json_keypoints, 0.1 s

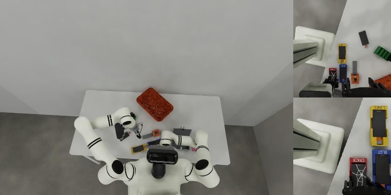R 199 -44 26, -1 4 -100, 96 27 0, 39. L 273 118 249, 5 -16 -99, 96 29 0, 53. Camera -90 48 1405, 48 1 -87, 0 -100 -1
{"right": {"points": [200.4, -49.1, 146.1, 170.7, -51.7, 26.1, 227.9, -35.7, 26.3]}, "left": {"points": [267.4, 138.1, 367.6, 308.3, 129.0, 249.3, 238.1, 107.8, 249.4]}}

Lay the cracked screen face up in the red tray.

{"right": {"points": [201.4, -50.6, 143.7, 175.8, -48.2, 23.9, 223.0, -35.0, 24.1]}, "left": {"points": [267.5, 138.1, 367.6, 308.6, 129.0, 249.4, 237.8, 107.8, 249.5]}}
